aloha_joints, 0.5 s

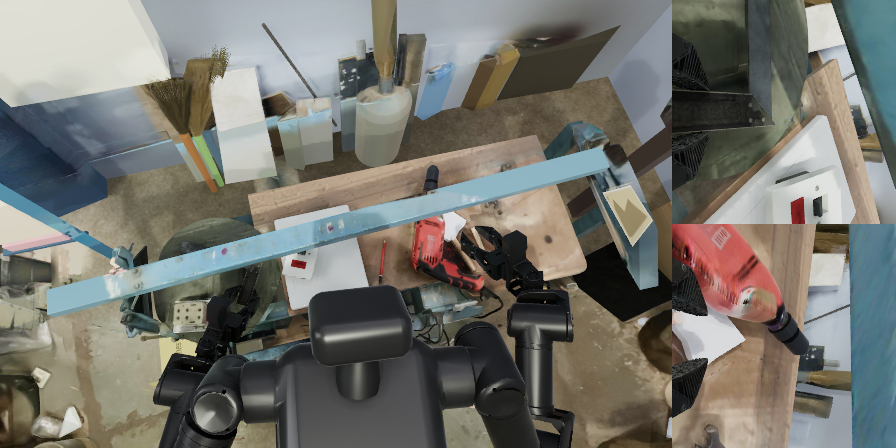R joints 36 -19 -34 -138 -16 44 38, 361 -360 96, 77 29 -56, 35 -94 0, 39. L joints 63 27 18 -143 22 25 -8, 265 266 28, 74 -27 -62, -34 -94 0, 36. Camera 5 30 1287, 33 -2 -95, -8 -100 -1
[1.100, 0.479, 0.317, -2.489, 0.390, 0.429, -0.138, 0.38, 0.621, -0.325, -0.587, -2.401, -0.277, 0.772, 0.659, 0.41]

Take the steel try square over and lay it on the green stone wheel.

[1.097, 0.479, 0.315, -2.489, 0.390, 0.429, -0.137, 0.24, 0.658, -0.392, -0.607, -2.072, -0.261, 0.462, 0.777, 0.39]
